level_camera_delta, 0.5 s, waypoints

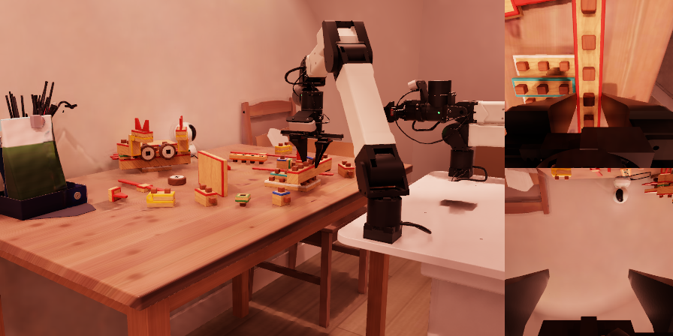R 391 144 1496, -80 5 60, -60 -3 -80, 88. L 158 264 1294, 0 100 1, 86 0 -52, 31. Camera 334, 0 21 98, 100 0 0

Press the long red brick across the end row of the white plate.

R500500500 L496505501500499500488
